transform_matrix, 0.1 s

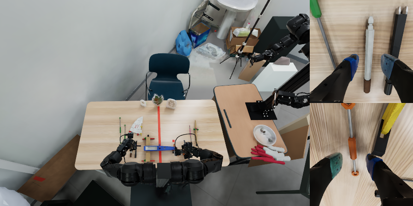R 183 -222 16, 2 -9 -100, 99 13 1, 32. L 246 212 17, 11 -1 -99, -7 -100 0, 32. Camera -97 46 1329, 49 -3 -87, -4 -100 1
right matrix: -0.129 0.991 0.021 0.183 0.987 0.131 -0.095 -0.222 -0.097 0.009 -0.995 0.016; gripper: 0.032
left matrix: 0.992 -0.066 0.110 0.246 -0.065 -0.998 -0.010 0.212 0.110 0.003 -0.994 0.017; gripper: 0.032

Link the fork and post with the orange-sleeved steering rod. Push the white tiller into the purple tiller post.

right matrix: -0.142 0.990 0.011 0.180 0.984 0.142 -0.107 -0.224 -0.107 -0.004 -0.994 0.012; gripper: 0.027
left matrix: 0.992 -0.070 0.105 0.244 -0.069 -0.998 -0.008 0.212 0.106 0.001 -0.994 0.014; gripper: 0.027
